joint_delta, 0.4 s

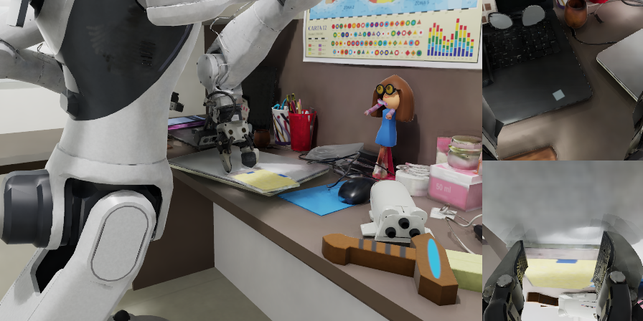R joints 18 -100 -38 -100 11 8 70, 241 -15 35, 2 -30 -95, 99 10 -1, 63. L joints 147 -81 -124 -130 65 -35 4, 249 349 142, 92 -27 -28, -28 -96 -1, 120. Camera -280 -885 337, 50 82 -27, 86 -52 0

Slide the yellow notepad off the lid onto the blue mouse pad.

R508518493476492501489501
